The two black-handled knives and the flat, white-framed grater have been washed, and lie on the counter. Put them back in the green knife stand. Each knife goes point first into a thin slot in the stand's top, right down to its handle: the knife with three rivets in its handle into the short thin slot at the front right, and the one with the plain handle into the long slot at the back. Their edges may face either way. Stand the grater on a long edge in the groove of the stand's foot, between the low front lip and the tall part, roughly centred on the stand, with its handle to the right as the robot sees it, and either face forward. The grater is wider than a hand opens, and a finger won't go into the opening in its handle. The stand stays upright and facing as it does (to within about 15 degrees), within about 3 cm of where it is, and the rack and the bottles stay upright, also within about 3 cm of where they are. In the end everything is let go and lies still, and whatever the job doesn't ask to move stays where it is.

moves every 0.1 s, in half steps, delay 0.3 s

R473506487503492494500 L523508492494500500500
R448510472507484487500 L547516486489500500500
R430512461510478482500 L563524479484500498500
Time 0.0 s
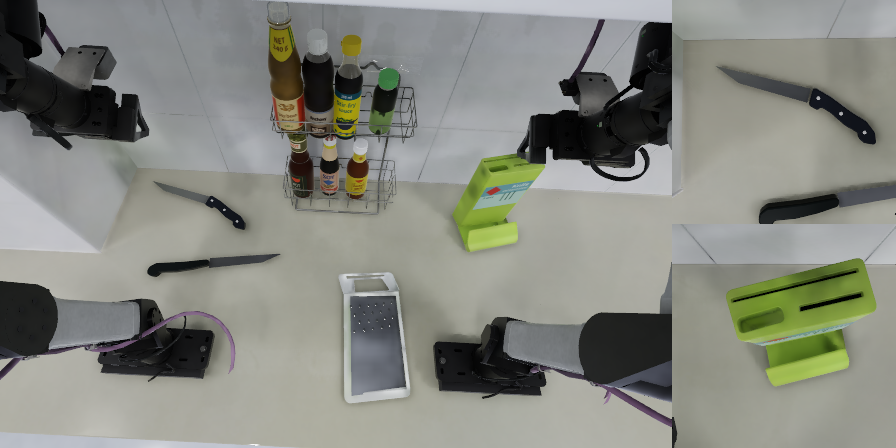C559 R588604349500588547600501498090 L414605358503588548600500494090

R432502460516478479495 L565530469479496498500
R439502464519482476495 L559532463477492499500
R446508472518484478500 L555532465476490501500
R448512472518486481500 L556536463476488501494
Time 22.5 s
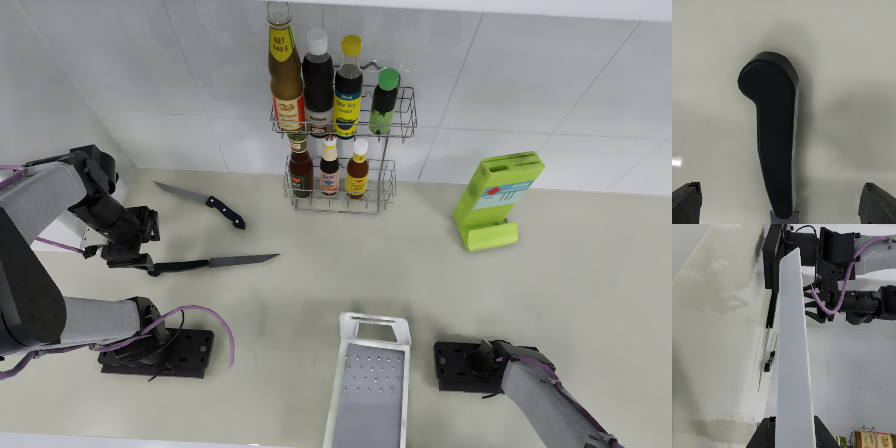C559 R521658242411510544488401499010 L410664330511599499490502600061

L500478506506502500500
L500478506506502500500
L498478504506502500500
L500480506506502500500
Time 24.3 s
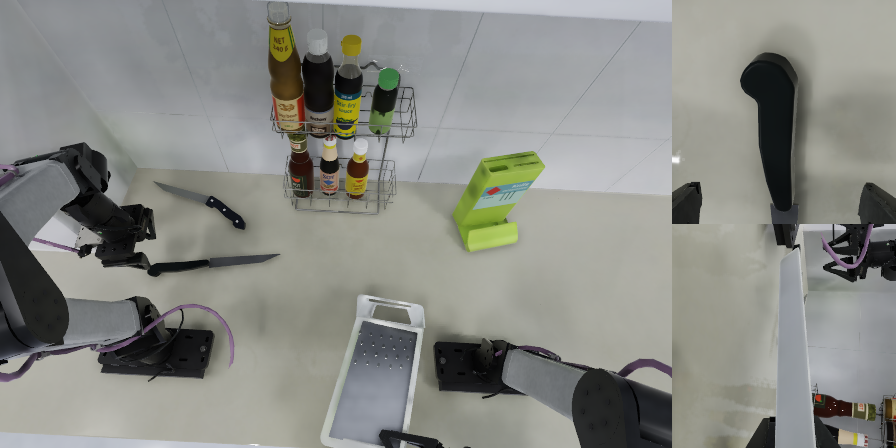C559 R521652252419523554482403514010 L410662330512599500491501600061

R512474568481522466490
R512474568480522464490
R514476567481520463490
R514476564478518463490
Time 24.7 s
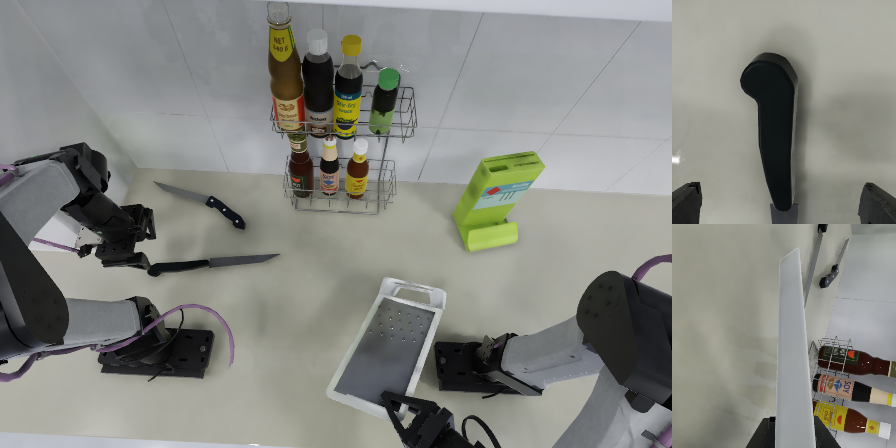C559 R523647264435542563472409531010 L410662330512599500491501600061

R514472556476514463490
R514470553473514465490
R517470550471512467490
R523474550470512468490
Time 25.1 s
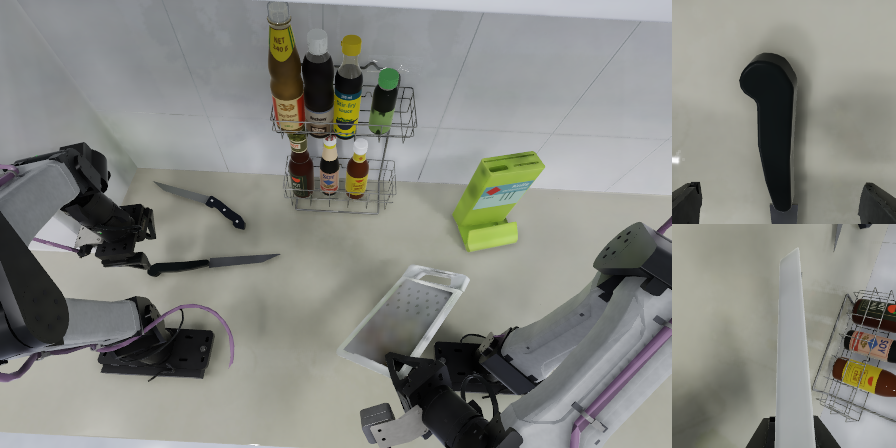C559 R525643278456562565465421551010 L410662330511599500491501600061

R527474549468512469490
R530474549467512471490
R535474549467510474490
R538474549465510475490
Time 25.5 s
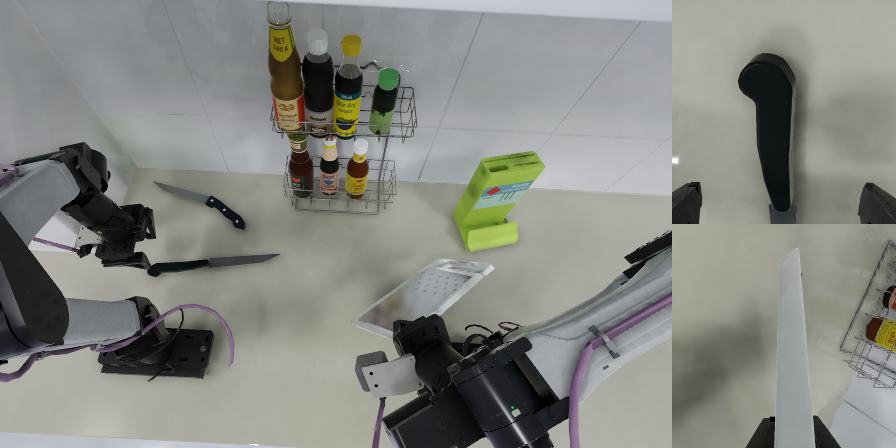C559 R529639290477577560463436568010 L410662330511599501491500600061

R525478529474500484490
R525480532476498487490
R527482538475498488490
R526480542479504492490
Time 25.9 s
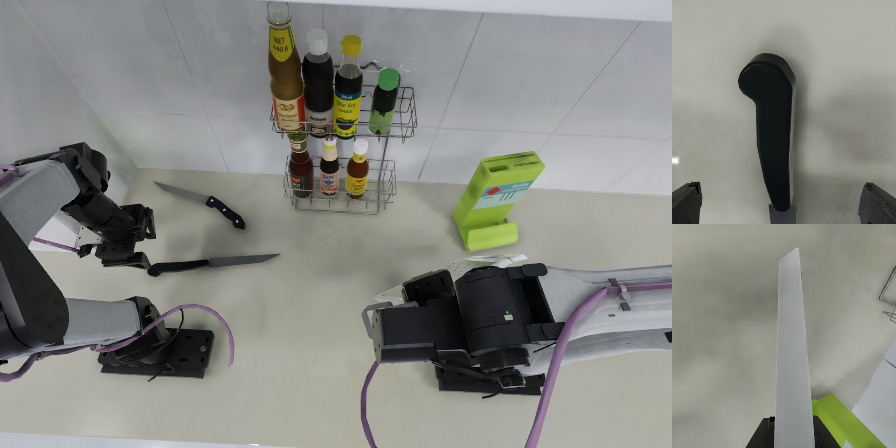C559 R537636301498587549468453582010 L410662330511599501491500600061

R527478546480500494490
R528480550480498494490
R531482556480500494490
R531484562480496494490
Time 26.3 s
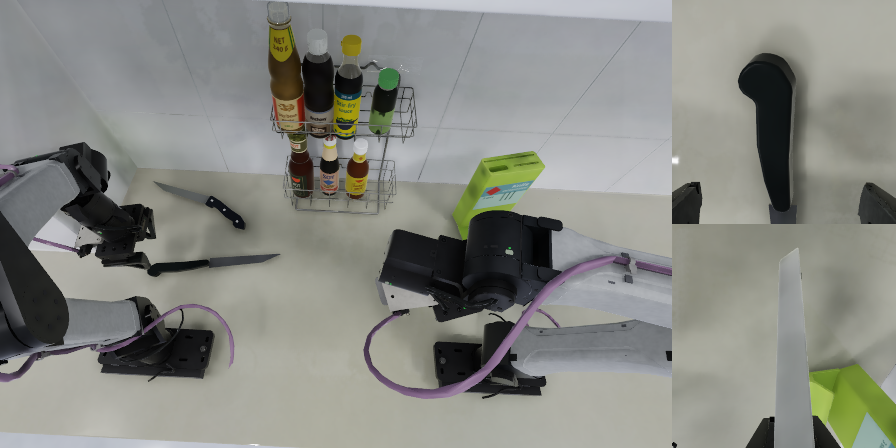C559 R545634307510592537471467590010 L410662330511599501491500600061

R531488565480494494490
R529488566483492497490
R529488572484492498490
R530488576486490500490
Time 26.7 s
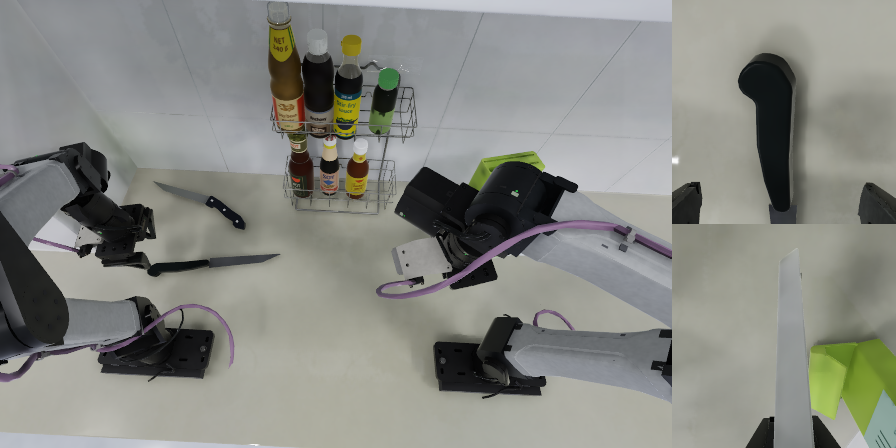C559 R554633316519595525478479595010 L410662330511599501491500600061

R533490582487492498490
R519490564493488501490
R518494568494488500490
R520498577494492500490
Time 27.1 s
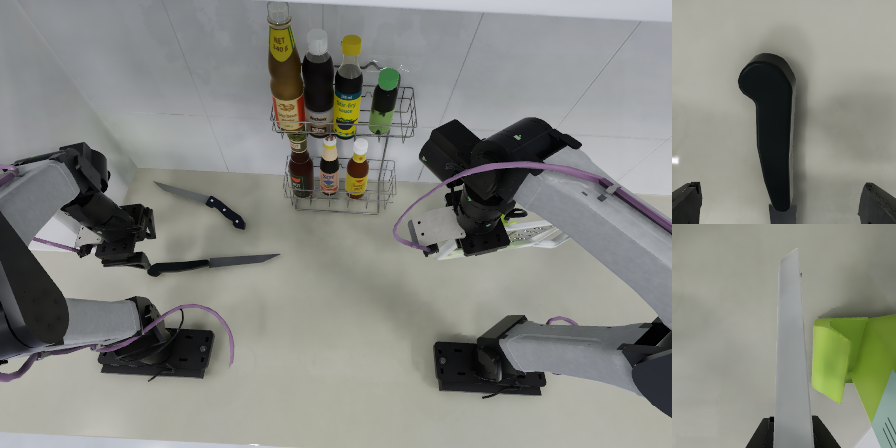C559 R562633326525596512482492598010 L410662330511599501491500600061

R519498576496494501490
R513508575497494500490
R505508569501492501490
R502510572503494503490
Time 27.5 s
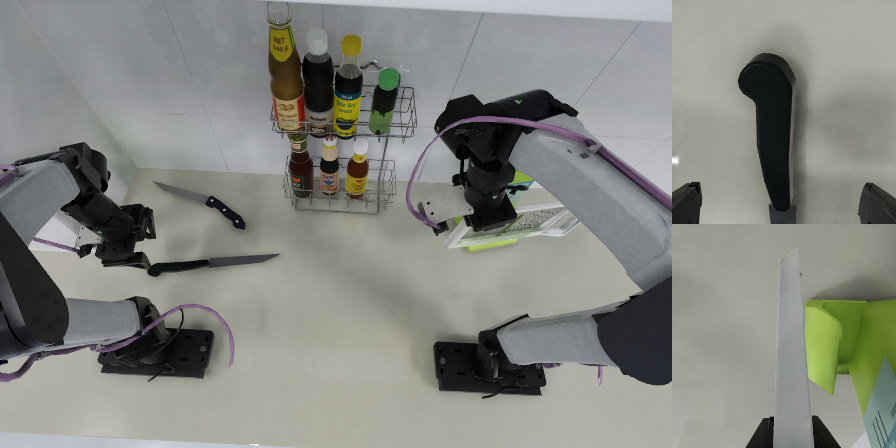C559 R567633333527596505482500598010 L410662330511599501491500600061

R500506561506494503490
R498504554506494503490
R496502548508494503490
R497504549508496503490
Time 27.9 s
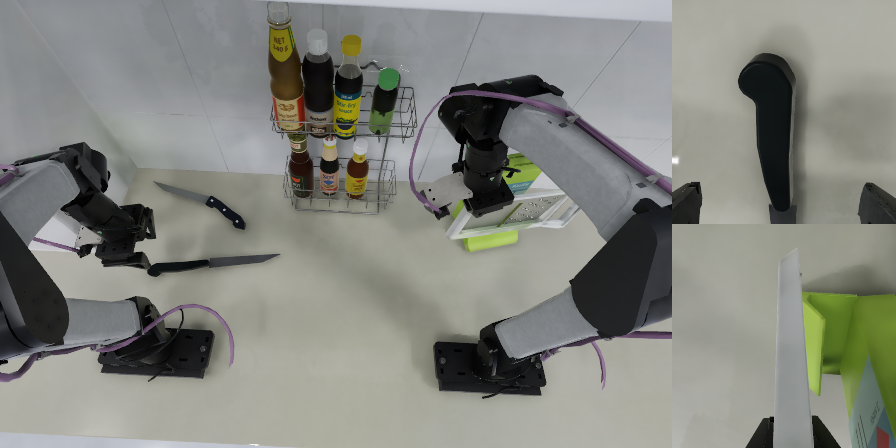C559 R570637342528596499482507598010 L410662330511599501491500600061

R497506547507496502490
R496504545507496502490
R496502545508496503490
R497500544508498503490
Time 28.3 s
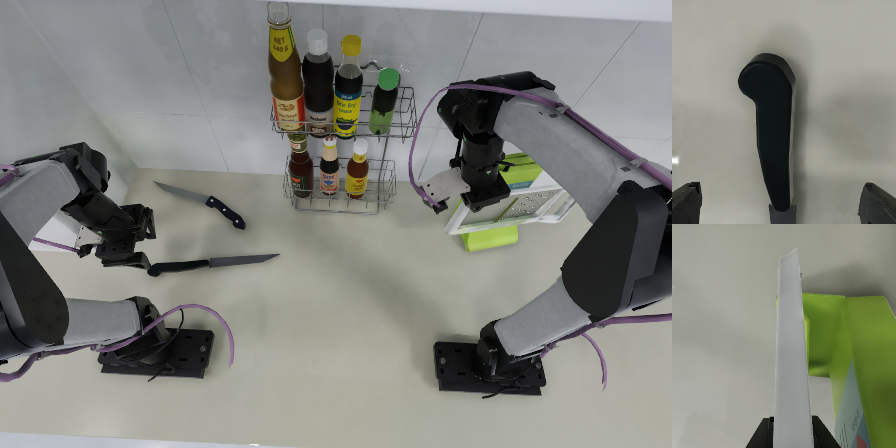C559 R570639345528596498481508598010 L410662330511599501491500600061

R499500542508498503490
R498498535508498503490
R496498531508498503490
R496494528508498503490
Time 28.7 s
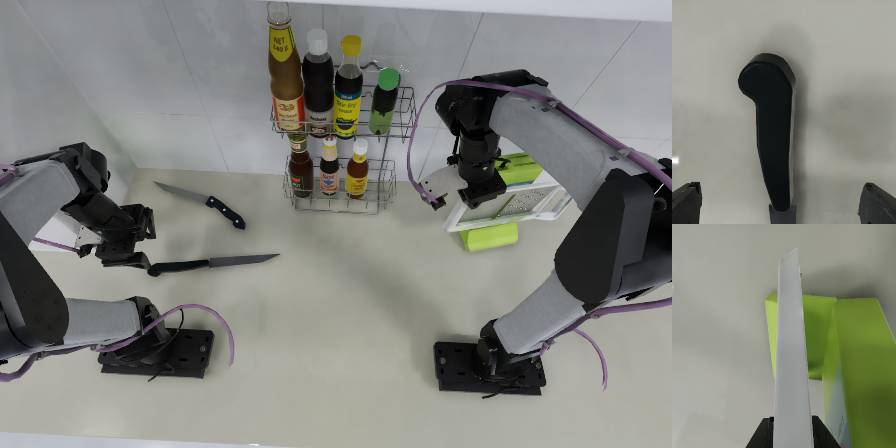C559 R570640348529596497481509598010 L410662330511599501491500600061

R495494527508498503490
R496494525508498503490
R496496525508498503490
R497496523507498502490
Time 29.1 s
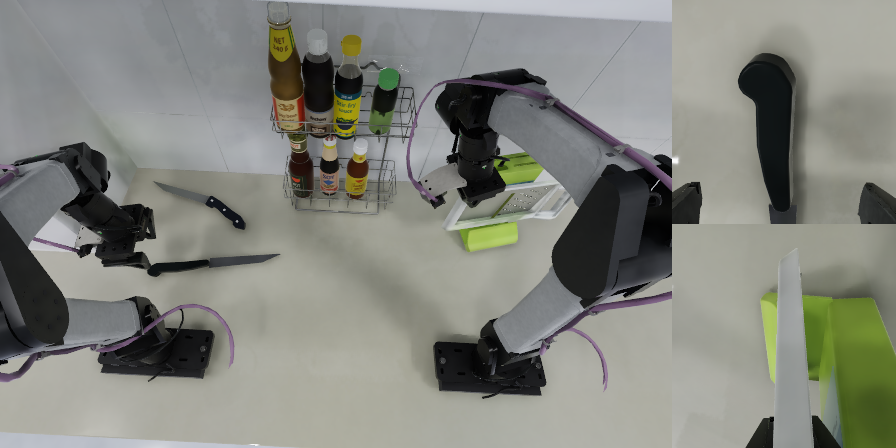C559 R570640349529596497481509598010 L410662330511599501491500600061

R498498516
R498500507
hold
hold
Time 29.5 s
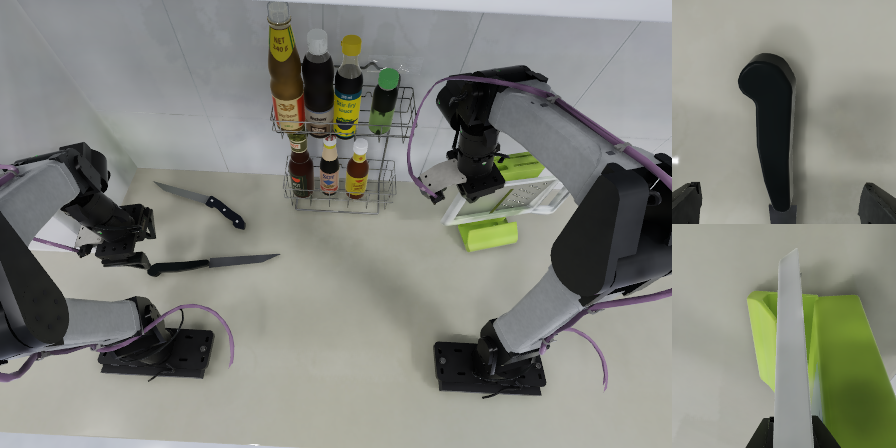C559 R570640351528596499481506598010 L410662330511599501491500600061

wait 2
R500506500
R500512500499500501490
R500518500
R501518499
R502524496493500501490
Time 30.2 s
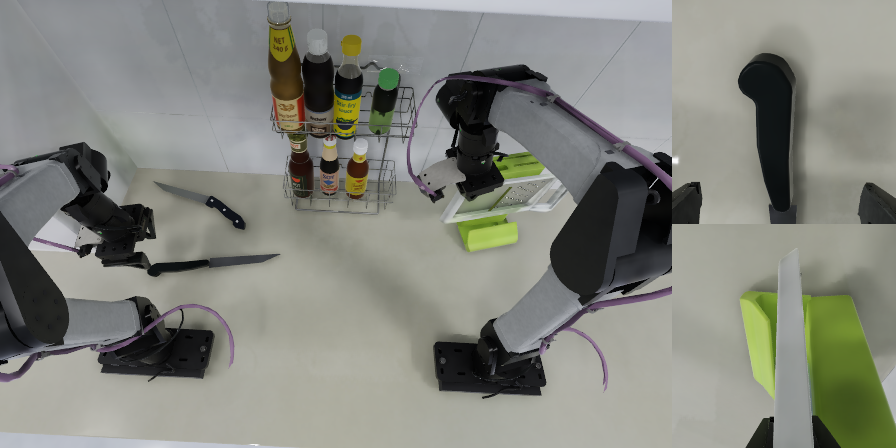C559 R570640353527596501480505598010 L410662330511599501491500600061

R500526494493500501490
R500530494491500503490
R500524492493500501490
R502524493493500501490
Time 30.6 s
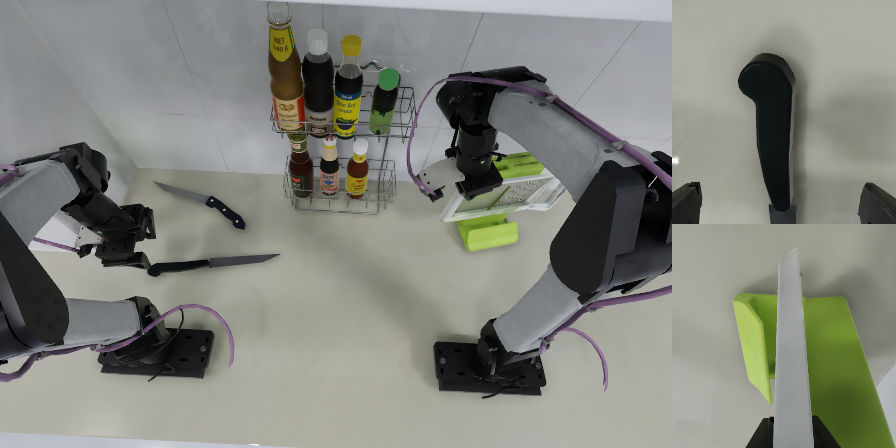C559 R570641354527596501480504598010 L410662330511599501491500600061

R500526492492500500490
R500528492492500500490
R500526492492500500490
R500524492492500500490
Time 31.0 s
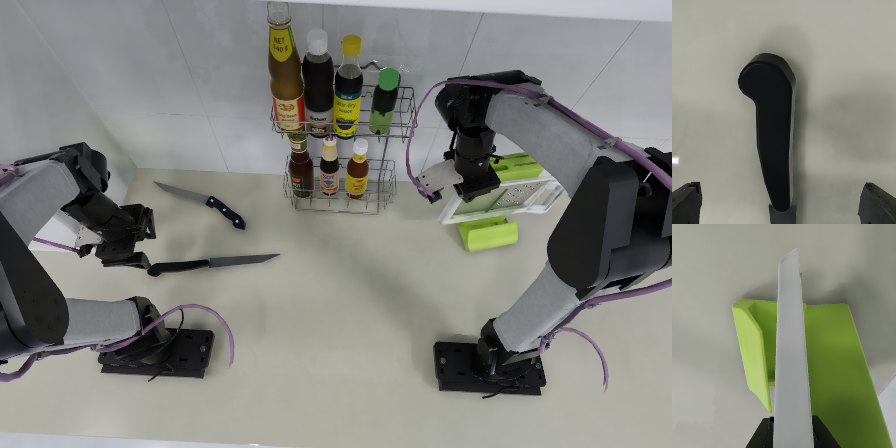C559 R570643354526596500480506598010 L410662330511599501491500600061

R500524492492500500490
R500528492492500500490
R500526492492500500490
R500526492492500500490
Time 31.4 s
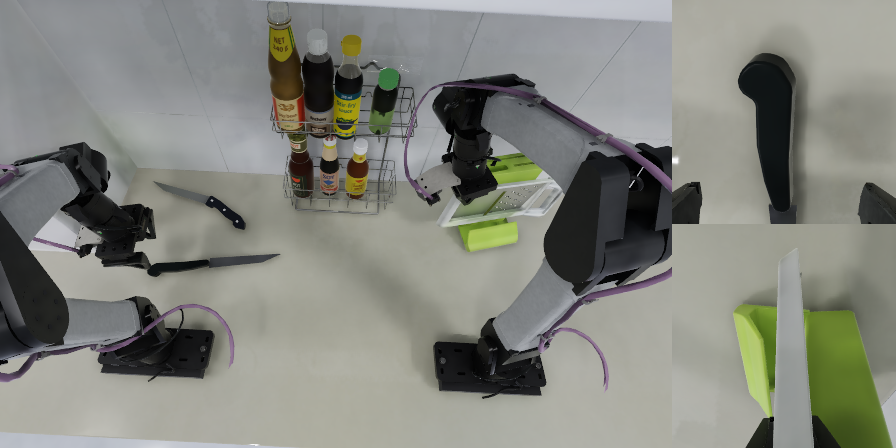C559 R570646354527596497480508598010 L410662330511599501491500600061

R500526492492500500490
R500528492492500500490
R499524493493500498490
R499524493493500498490
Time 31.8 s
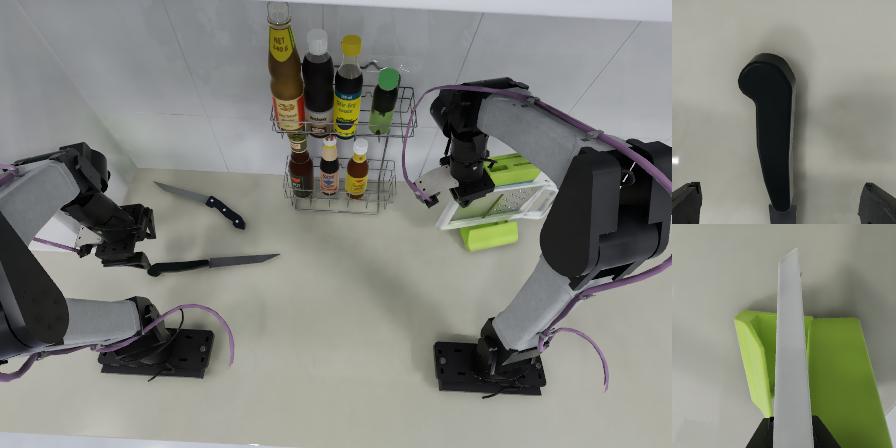C559 R570648354527596495480511597010 L410662330511599501491500600061

R499526493493500498490
R500528492493500498490
R500526492494500500490
R499524493
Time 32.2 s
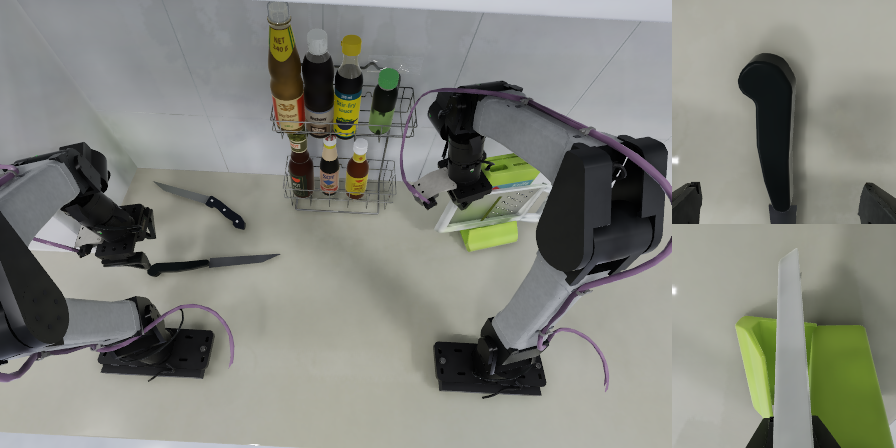C559 R570651354528596493480513597010 L410662330511599501491500600061

R500524492494500500490
R500528492492500500490
R500526492492500500490
R500526492
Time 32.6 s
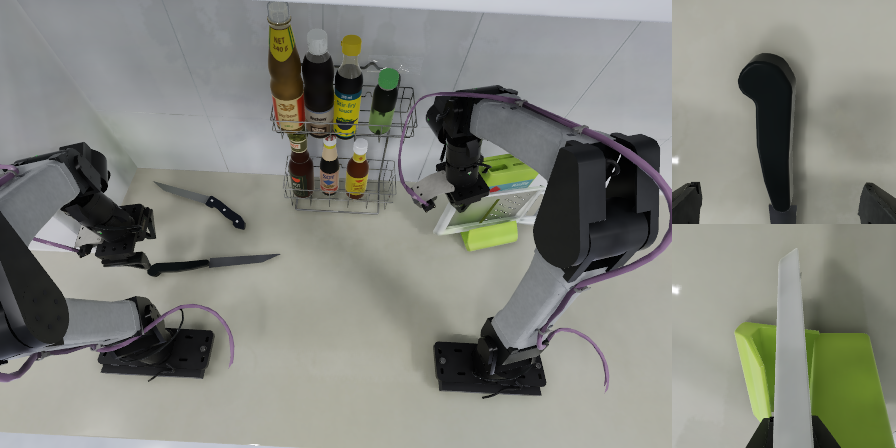C559 R570653354528596492480514597010 L410662330511599501491500600061

R500526492
R500528492
R500524492
R500524489
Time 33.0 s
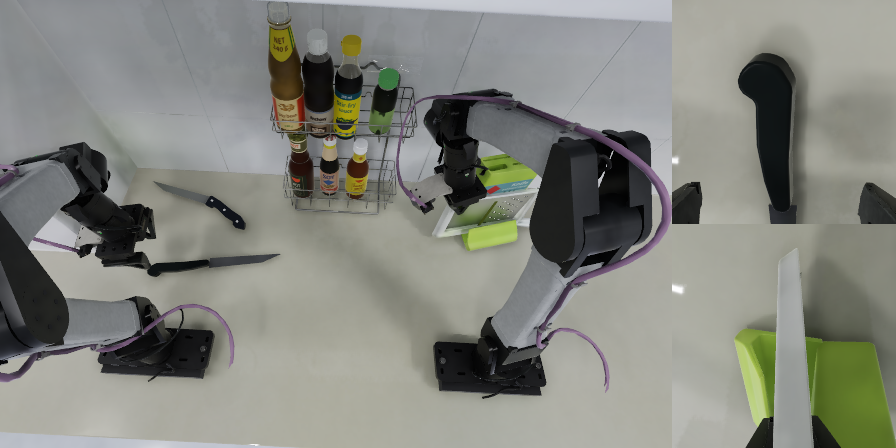C559 R570656354528595490480516597010 L410662330511599501491500600061

R500526489
R500530489
R499528490
R500500500500500500490
